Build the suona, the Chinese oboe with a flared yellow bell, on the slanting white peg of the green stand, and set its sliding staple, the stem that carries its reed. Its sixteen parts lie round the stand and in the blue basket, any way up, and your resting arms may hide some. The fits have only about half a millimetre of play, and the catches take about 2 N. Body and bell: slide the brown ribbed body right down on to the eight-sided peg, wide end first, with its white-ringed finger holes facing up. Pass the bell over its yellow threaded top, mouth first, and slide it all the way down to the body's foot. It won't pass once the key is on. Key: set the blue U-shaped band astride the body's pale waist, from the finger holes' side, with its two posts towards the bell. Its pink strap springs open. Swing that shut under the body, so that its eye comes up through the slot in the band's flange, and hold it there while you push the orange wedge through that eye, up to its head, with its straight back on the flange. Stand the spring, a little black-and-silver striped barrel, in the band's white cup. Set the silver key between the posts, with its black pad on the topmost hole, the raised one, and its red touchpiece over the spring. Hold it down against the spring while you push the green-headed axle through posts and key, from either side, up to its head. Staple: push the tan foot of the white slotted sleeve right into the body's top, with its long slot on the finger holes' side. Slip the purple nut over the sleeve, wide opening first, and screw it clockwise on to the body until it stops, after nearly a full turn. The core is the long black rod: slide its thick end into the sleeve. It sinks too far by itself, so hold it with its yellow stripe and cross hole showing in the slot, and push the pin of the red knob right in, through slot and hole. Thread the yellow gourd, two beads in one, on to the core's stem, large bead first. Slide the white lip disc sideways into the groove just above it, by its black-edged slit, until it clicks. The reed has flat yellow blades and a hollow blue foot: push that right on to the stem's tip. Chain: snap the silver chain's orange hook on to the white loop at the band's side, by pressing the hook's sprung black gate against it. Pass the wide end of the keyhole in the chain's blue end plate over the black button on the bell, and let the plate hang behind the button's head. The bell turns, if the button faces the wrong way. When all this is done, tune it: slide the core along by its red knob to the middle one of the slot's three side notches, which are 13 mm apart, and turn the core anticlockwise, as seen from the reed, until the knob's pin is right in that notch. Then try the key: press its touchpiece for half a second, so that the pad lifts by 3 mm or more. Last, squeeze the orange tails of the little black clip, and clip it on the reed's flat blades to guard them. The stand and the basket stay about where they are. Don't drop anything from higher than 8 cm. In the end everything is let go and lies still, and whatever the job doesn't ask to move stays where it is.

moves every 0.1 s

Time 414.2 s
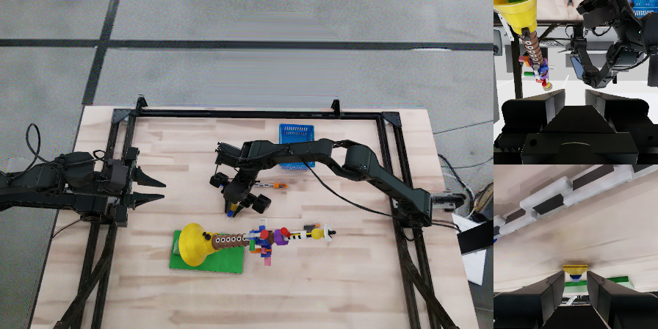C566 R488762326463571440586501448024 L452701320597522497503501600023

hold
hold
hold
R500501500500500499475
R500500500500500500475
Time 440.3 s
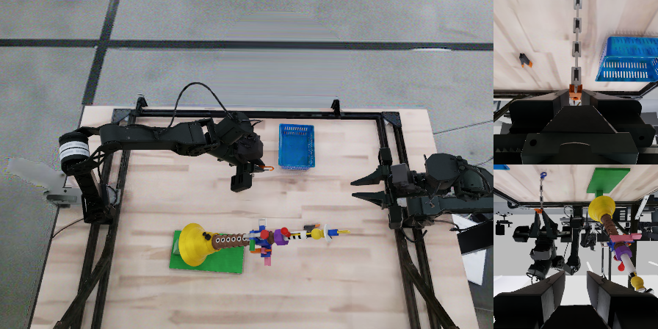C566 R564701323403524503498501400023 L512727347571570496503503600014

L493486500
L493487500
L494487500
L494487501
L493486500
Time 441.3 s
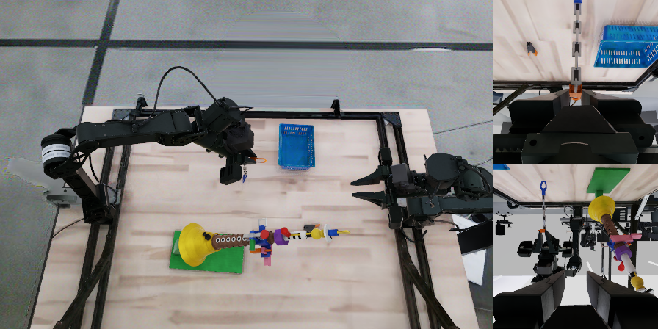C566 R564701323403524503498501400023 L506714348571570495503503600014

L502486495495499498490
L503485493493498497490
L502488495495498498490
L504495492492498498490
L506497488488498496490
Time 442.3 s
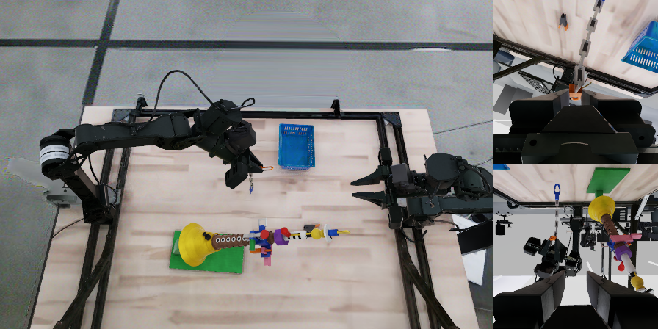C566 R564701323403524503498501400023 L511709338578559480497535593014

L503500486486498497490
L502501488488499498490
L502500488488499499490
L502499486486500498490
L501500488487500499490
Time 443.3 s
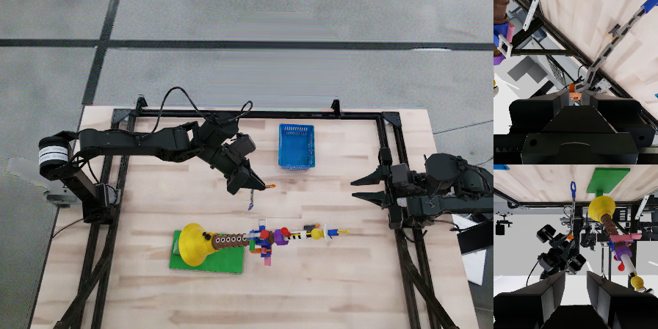C566 R564701323403524503498501400023 L512708325581543460496572569014

L498500488488501500490
L497500487488502501490
L496501486487502502490
L495501487487502502490
L495501487488502502490
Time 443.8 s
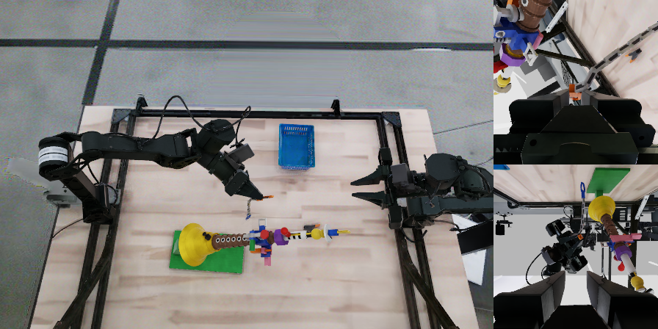C566 R564701323403524503498501400023 L510708319579535449495586552014

L494499487488502502490
L494500487488503502490
L494500487488503503490
L493500486488503503490
L492501487488503504490
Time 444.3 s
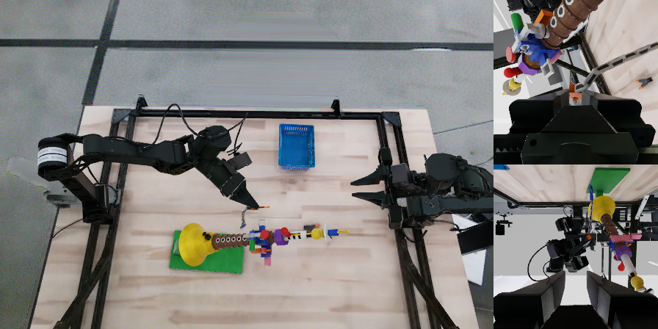C566 R564701323403524503498501400023 L507708312575527440492594533014

L491501487488504504490
L491500487489504504490
L491501488489504504490
L494500492493502502490
L494500494494502502490
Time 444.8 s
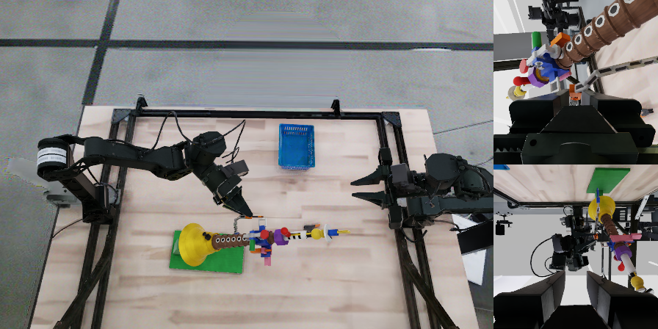C566 R564701323403524503498501400023 L503708307571521432488598517014

L494501493494503503490
L493500492493503504490
L494500494495502503490
L495501495495502502490
L495501495495502502490
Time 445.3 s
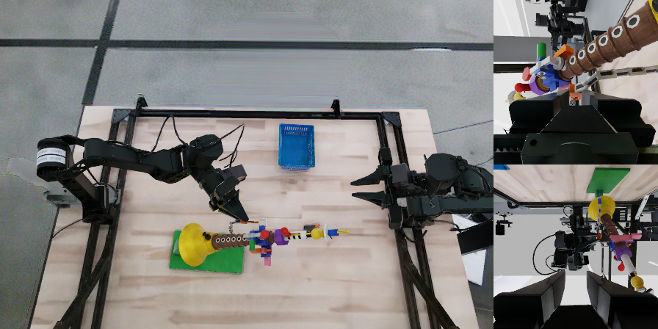C566 R564701323403524503498501400023 L501708304567517428484598509014

L494500495495503502490
L496501497497502502490
L501499498
L504499499
L505499500
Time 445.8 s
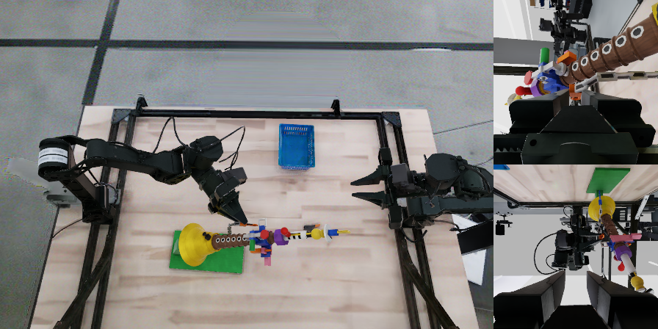C566 R564701323403524503498501400023 L501708303565516426482598505014

L504499500
L504499500
L504499500
L503499501
L503499500
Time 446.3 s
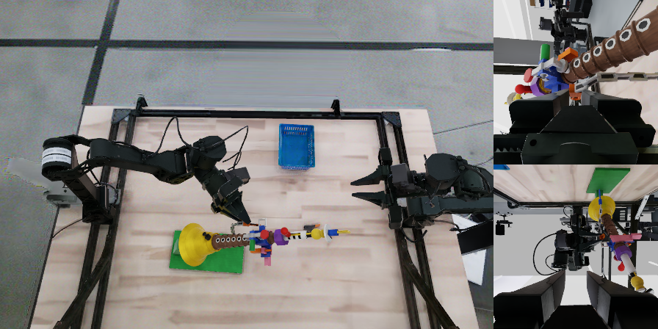C566 R564701323403524503498501400023 L502707303565516426482598505014

L504499500
L504499500
L504499500
L504499501
L504499501
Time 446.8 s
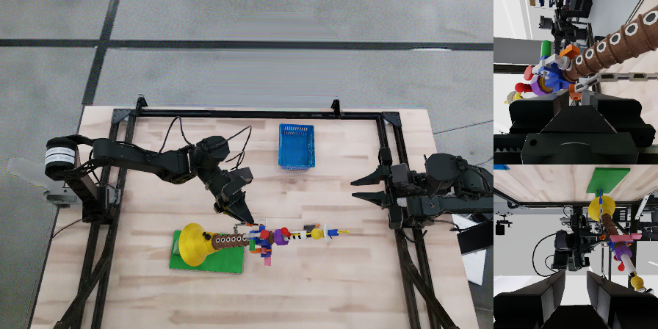C566 R564701323403524503498501400023 L504707303565516426482598505014

L504499500
L503499500
hold
hold
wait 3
L500498500499499500490
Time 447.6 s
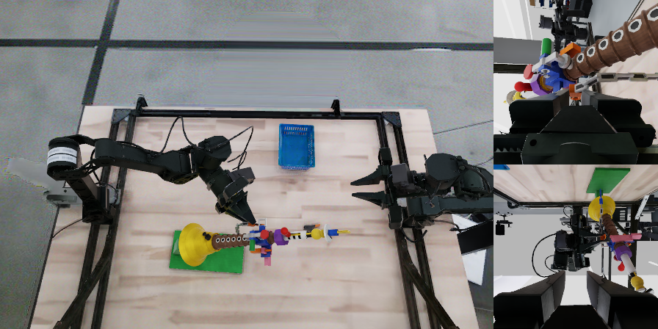C566 R564701323403524503498501400023 L505707303565516426482598505014

L500496499
L499496500498499500490
L499496500
L500497500498499499490
L500495500
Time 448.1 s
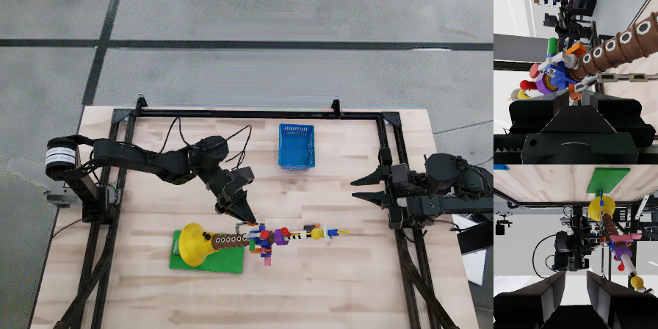C566 R564701323403524503498501400023 L505705303566514426483598503014

L500496500
L500496500
L500495500
L501495500
L500496500
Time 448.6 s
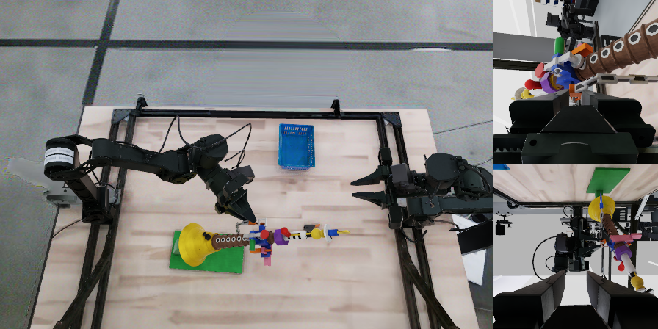C566 R564701323403524503498501400023 L506703303566513426482598501014

L499497500
L497498500
L496499500
L497499500
L497499501
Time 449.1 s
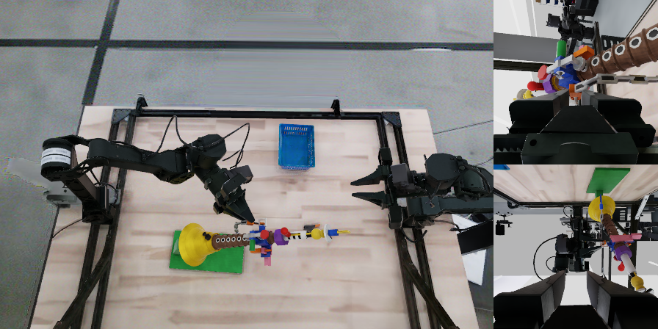C566 R564701323403524503498501400023 L504703302566513426482598501014

L496500500
L497501500
L497500499
L496500500
L497500500
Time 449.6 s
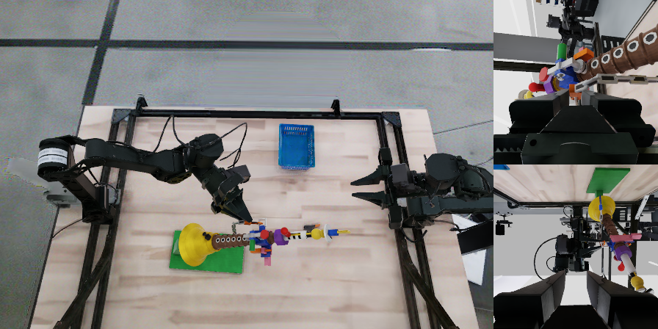C566 R564701323403524503498501400023 L503702303566513426483598501014

hold
hold
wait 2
L499501500500500496490
L499502500500500492490
L499502500500501490490
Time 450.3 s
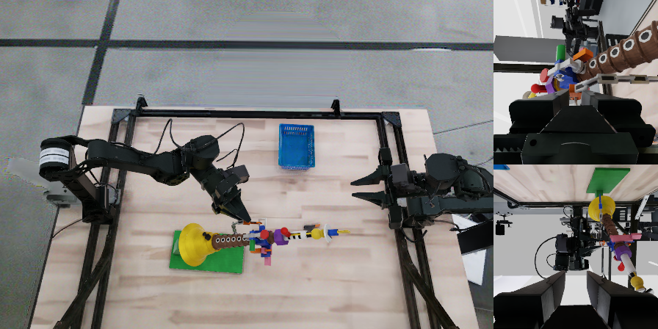C566 R564701323403524503498501400023 L502703303567509426488599502014

L500503500499501490490
L500503500499500490490
L500503500500500490490
L500503500500500490490
L500502500500500489490
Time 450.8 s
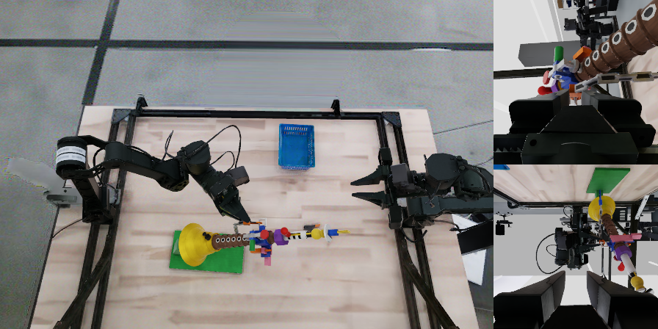C566 R564701323403524503498501400023 L502704303567495426508600501014

L500502500499501490490
L501502500499501490490
L500502500499500494490
hold
hold
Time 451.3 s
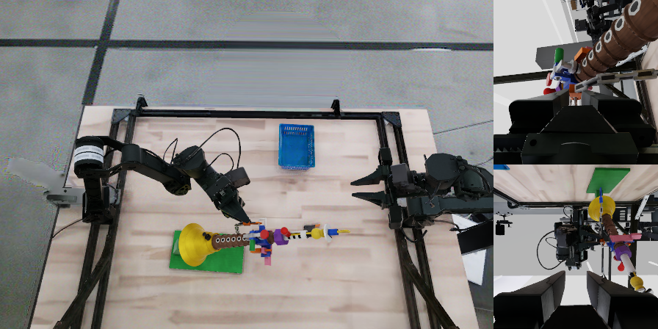C566 R564701323403524503498501400023 L502704303566487426519598500014

hold
L500501500500500500514
L500501500500500500512
L500500500500500500510
hold
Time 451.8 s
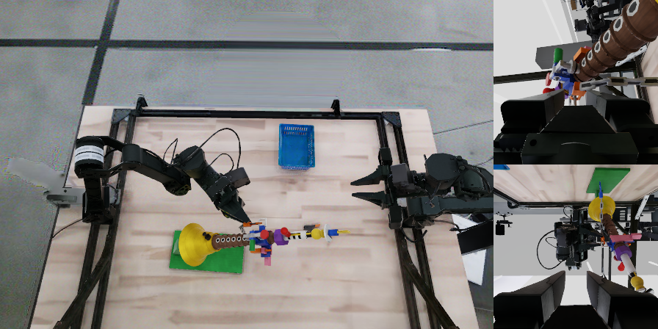C566 R564701323403524503498501400023 L502705303566487426519598500024

hold
hold
hold
hold
hold
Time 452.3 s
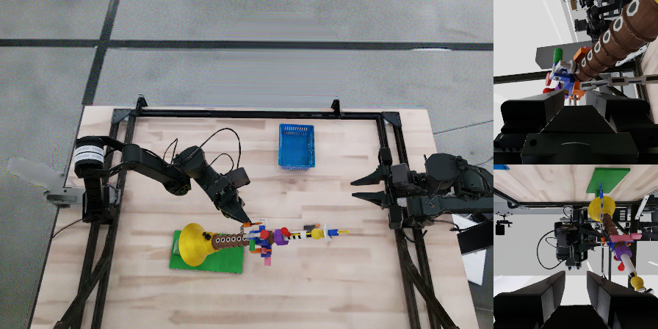C566 R564701323403524503498501400023 L502705303566487426519598500024

hold
hold
hold
hold
hold
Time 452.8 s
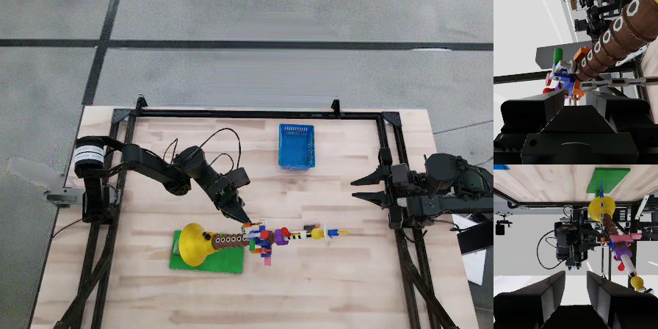C566 R564701323403524503498501400023 L502705303566487426519598500024

hold
hold
hold
L498501503
L495501506
L495500507
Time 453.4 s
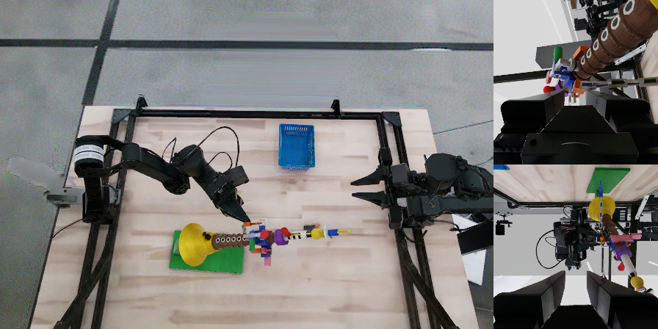C566 R564701323403524503498501400023 L501705304566487426519598500024

L495501506
L495501506
L495500505
L497500504
L498501503
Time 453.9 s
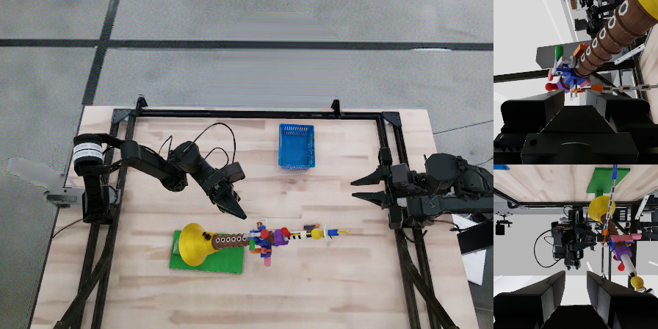C566 R564701323403524503498501400023 L499705307566487426519598500024

L497501502
L497500503
L497501504
L497500503
L497500503
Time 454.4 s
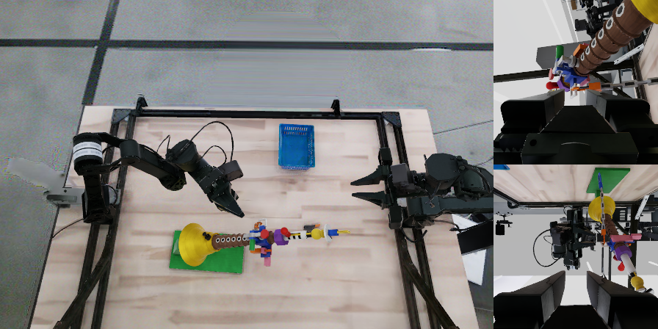C566 R564701323403524503498501400023 L497706308566487426519598500024

L498501503
L498501503
L497501503
L497500503
L498500503
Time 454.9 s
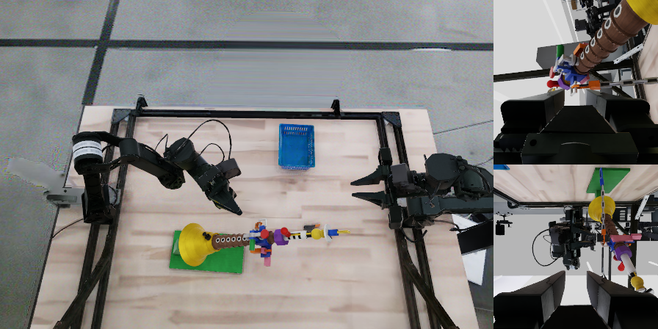C566 R564701323403524503498501400023 L496706309566487426519598500024

L498500503
L499501502
hold
hold
hold
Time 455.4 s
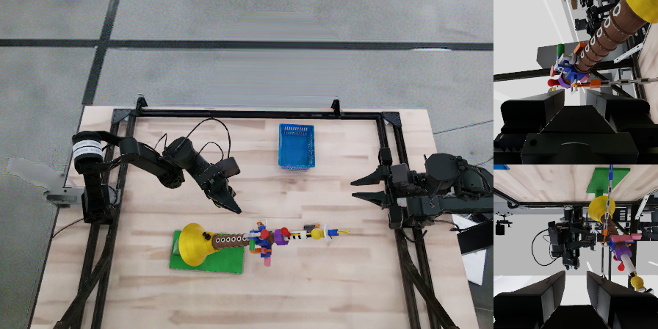C566 R564701323403524503498501400023 L496706310566487426519598500024

hold
R490510496500500499500
R479520491500500497500
R474525489500501495500
R474524489500501495510
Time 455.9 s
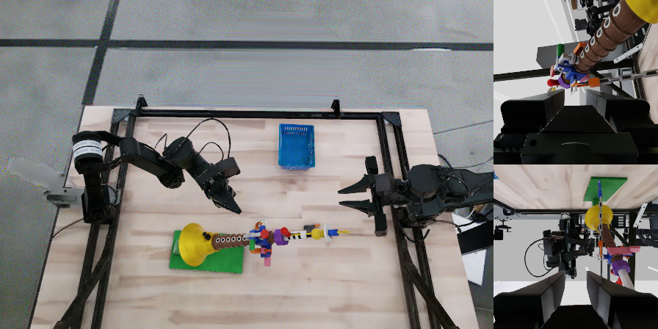C566 R557707320404528502498502400023 L496706310566487426519598500024

R474523490500501496510
R474524490500501496506
R473523489499501496500
R472522489499501496500
R474520489499500497500
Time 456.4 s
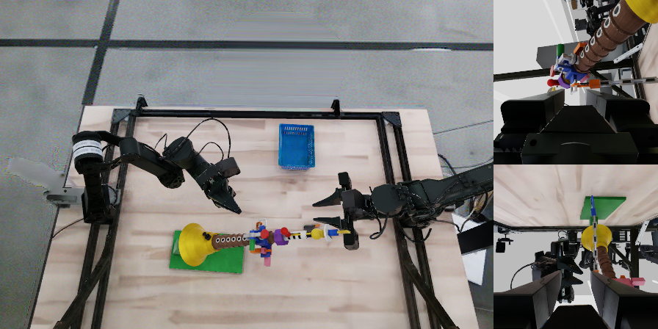C566 R543722314407537504497502400033 L496706310566487426519598500024

R475521489500500497500
R474521489500501496500
R473522489500501496500
R473523489500501496500
R473522489500501496500
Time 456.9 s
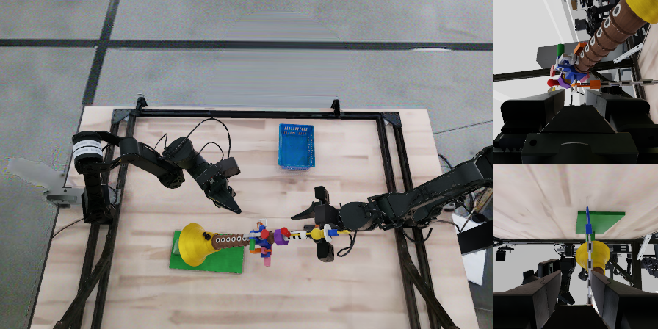C566 R530733309410544505496502400033 L496706310566487426519598500024

R475521490499501496500
R484513494
R487510495500500498500
R487511495
R487511494500500498500
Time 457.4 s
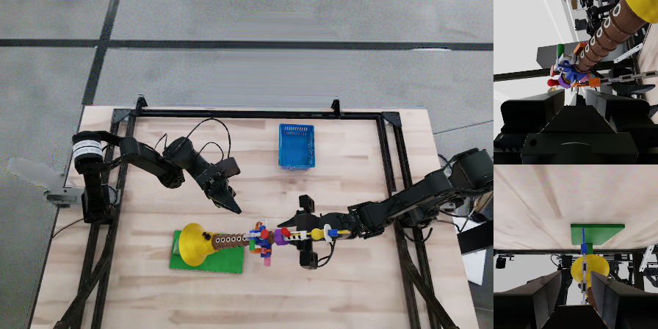C566 R522740305412548505495502400033 L496706310566487426519598500024

R490508495
R492506496500500498500
R494506498
R495504498
R496504498
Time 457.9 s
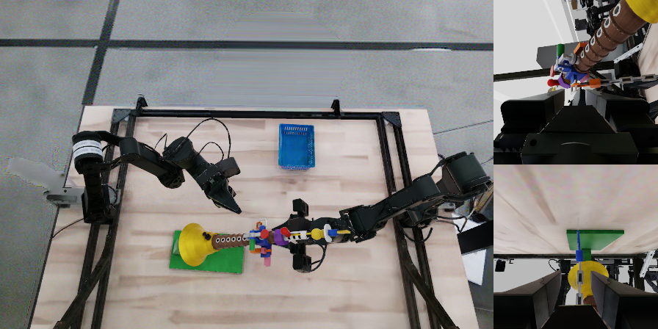C566 R519744304413550505495502400033 L496706310566487426519598500024

R495503498
R496502499500501499500
R496502498
R496502499
R498502499
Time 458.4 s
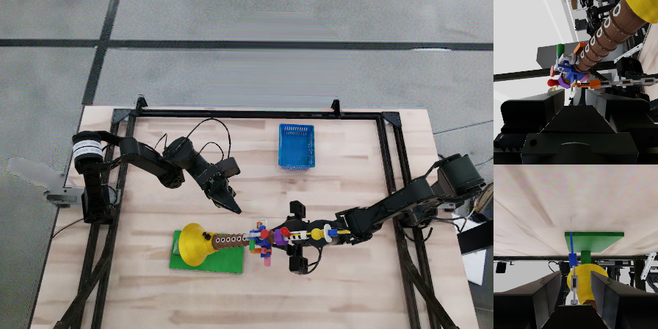C566 R517745303414551506495502400033 L496706310566487426519598500024

hold
hold
hold
hold
hold
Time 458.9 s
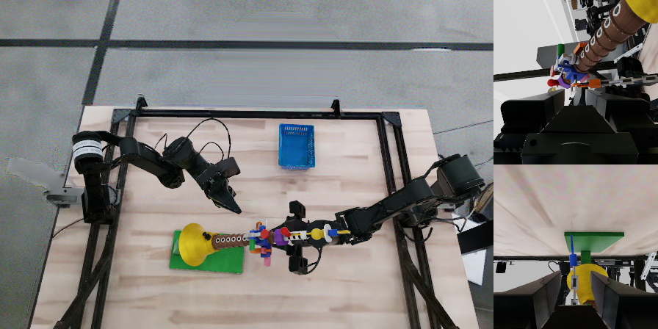C566 R517745303414551506495502400033 L496706310566487426519598500024

hold
hold
hold
hold
hold
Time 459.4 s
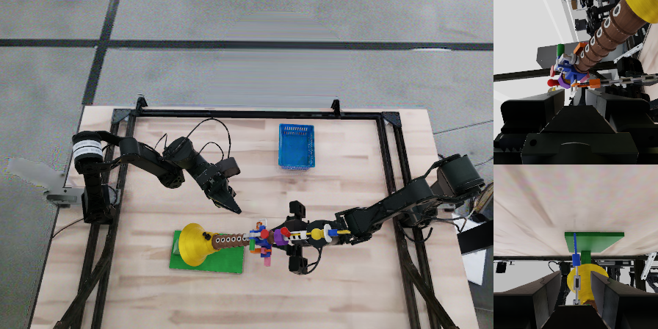C566 R517745303414551506495502400033 L496706310566487426519598500024

hold
hold
hold
hold
hold
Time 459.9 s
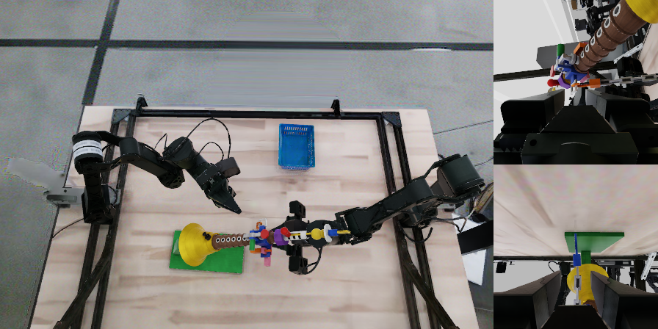C566 R517745303414551506495502400033 L496706310566487426519598500024

hold
hold
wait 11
R495503501498497499500 L494499501506498499500
R490505503496496499500 L488498503511495498500
R490505502496496500500 L488499502512495498500
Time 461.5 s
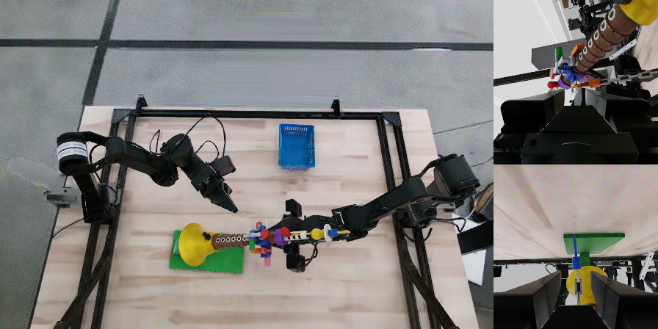C566 R514746304414552501498498400033 L493706311568493427520597509024

R491504501497496500500 L488500502512495498500
R491505501497496500500 L487498502512495497500
R492504501497497500500 L488499503511495497500
R493503500 L488499503511495497500
R493503499 L487499503513495497500
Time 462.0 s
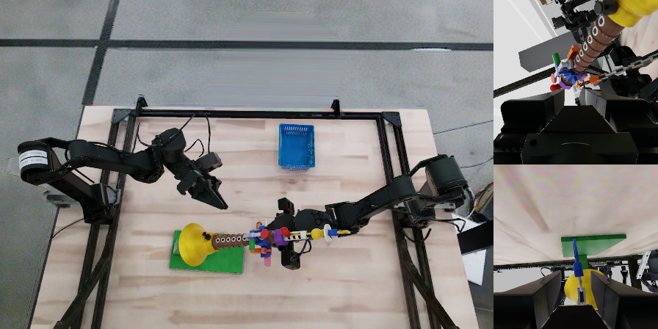C566 R511749304414552496502494400033 L487705311573502431523594527024

R493503499 L488499503512495497500
R493502499 L488499503511495497500
R492503499 L487498503512494497500
R493503499 L489499503511495497500
R497502500 L489499504512495497500
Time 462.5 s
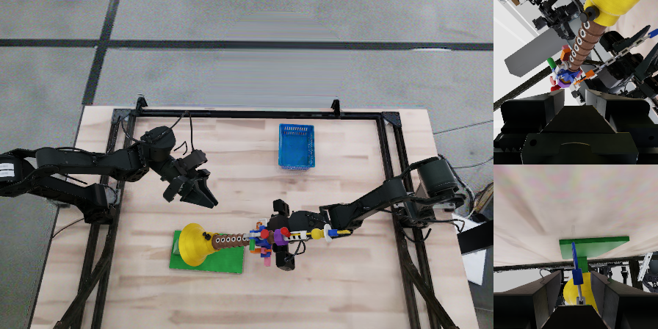C566 R508750304414552496502494400033 L481704313579512440525583549024

L487498503512495497500
L488498503511495497500
L488499503511495498500
L487499503512495498500
L488499503512495497500
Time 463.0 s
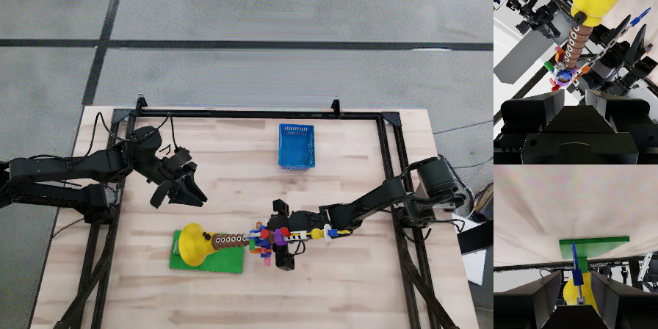C566 R508751304414552496502494400033 L474704314584519450523571567024

R500499499500500500466 L488498503512495497500
R499500500500500500466 L487498503512495497500
R500500500500500500479 L488499504511495497500
R500500500500500500490 L488500504511494498500
R500500500500500500490 L487500504513494498500
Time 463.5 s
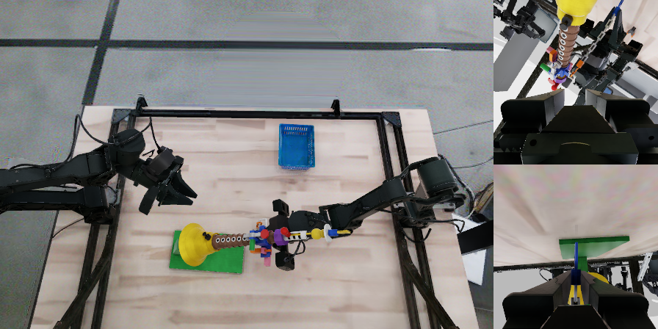C566 R507750304414551496502494400010 L468703316589524462520555581024

R500500500500500500490 L490501503511495499500
L490500503511495498500
L488498503511495497500
L488499504511495498500
L489499503510496498500
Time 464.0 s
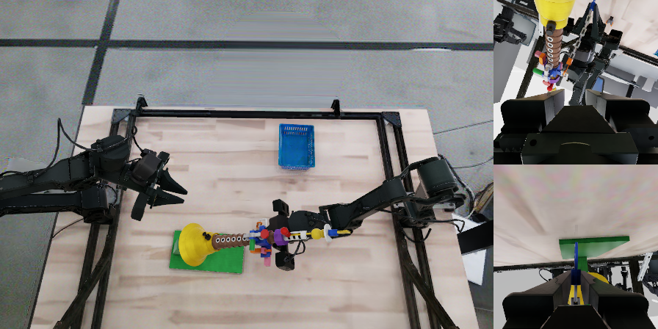C566 R507750304414552496502494400010 L463704317593527474515538591024

L489498503510496498500
L490497503510496498500
L492498503508497498500
L492498502507497498500
L492499501506497498500
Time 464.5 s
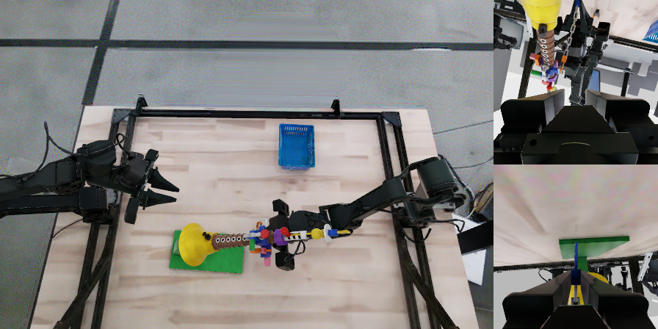C566 R507750304414552496502494400010 L459703318595527482511524596024

L493500501506497499500
L494499503506497499500
L495499502506498499500
L496499502505498499500
L496499501504498499500
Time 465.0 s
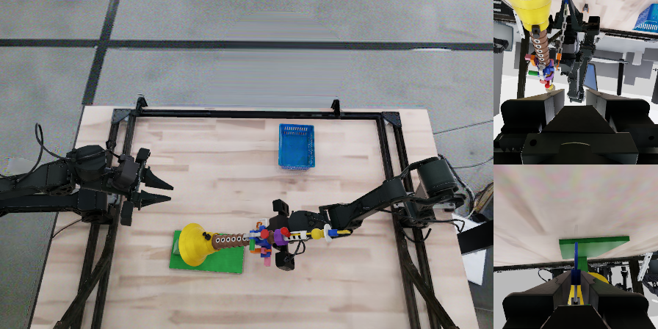C566 R507750304414552496502494400010 L456702319596525489508514599024

L496499501503499499500
L496499501503499499500
L496500502504498499500
L496499501504498499500
L497499501504498499500
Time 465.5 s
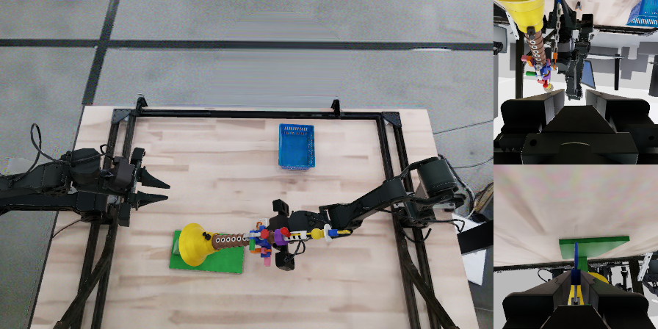C566 R507750304414552496502494400010 L454702320597524493505508599024

L496499501504499499500
L496499502504498499500
L496499502503498499500
L496499501504498499500
L496499501504499499500
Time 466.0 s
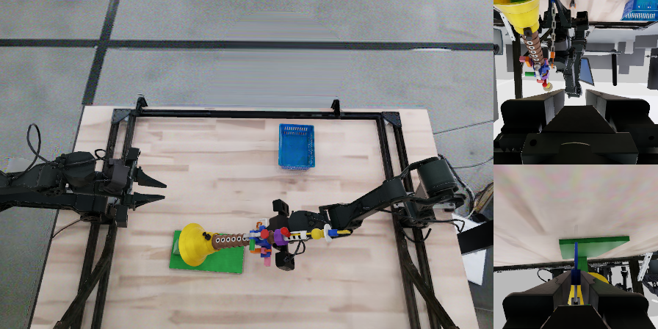C566 R507750304414552496502494400010 L452701320597523496503502600024

hold
hold
hold
hold
R497497508495502499490
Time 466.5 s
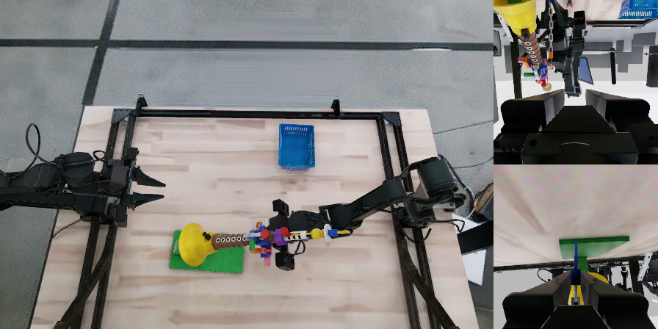C566 R507750304415552495502494400010 L451701320597523497503501600024

R494495516489503498490
R491492520486504497490
R491492519486504497490
R492491518487504497490
R492490517487504497490
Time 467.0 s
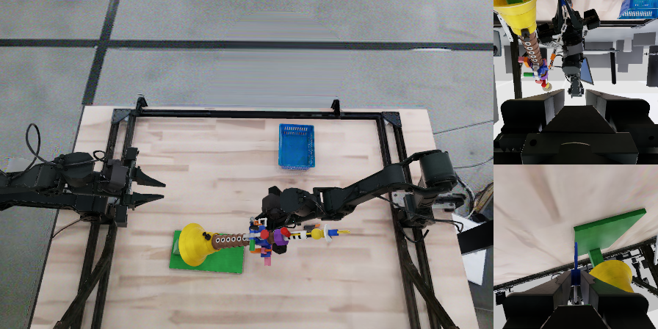C566 R504747313417554490493472404010 L451701320597523497503501600024

R492489516486504497490
R492488516486504497490
R492487514486504497490
R492487512486505497490
R492487511487505498490
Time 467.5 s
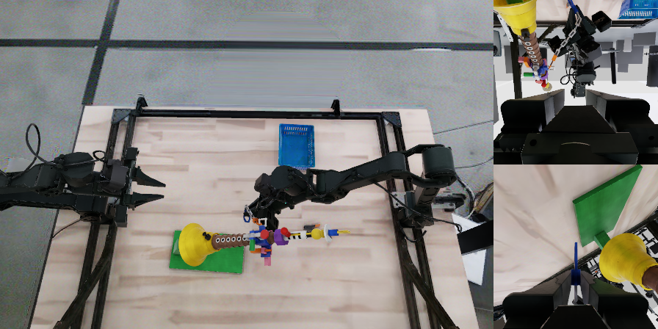C566 R500741320418555484485452413010 L451701320597523497503501600024

R493488509487504498490
R493489508486504497490
R493488506486504497490
R493489505486505497490
R492490505486505497490
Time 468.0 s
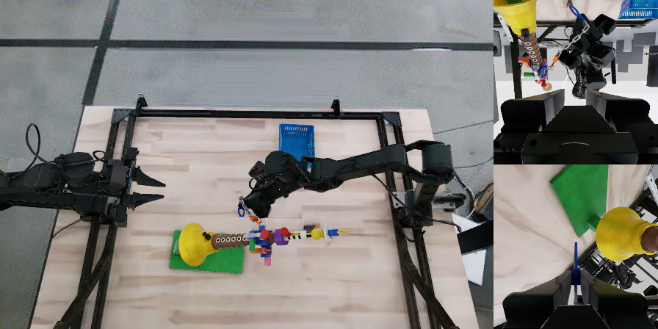C566 R496735323419554477475433430010 L451701320597523497503501600024

R492490503486504497490
R492490502486504497490
R491491501487504497490
R491491499487504497490
R491492498486505497490
